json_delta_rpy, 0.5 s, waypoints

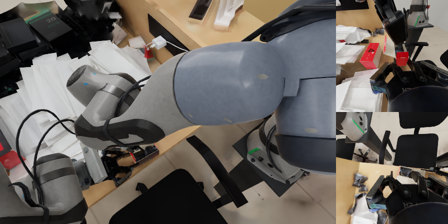R 246 -95 86, -40 -27 -88, -15 96 -23, 65. L 244 -18 35, -11 -86 -50, -99 13 0, 43. Camera -7 18 810, 38 -29 -88, -59 -80 1

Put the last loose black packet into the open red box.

{"right": {"position": {"x": 32.8, "y": -123.8, "z": 10.0}, "rotation": {"roll": 1.1, "pitch": 7.0, "yaw": 25.8}}, "left": {"position": {"x": 0.9, "y": -0.7, "z": 0.1}, "rotation": {"roll": -0.3, "pitch": 0.2, "yaw": -0.7}}}
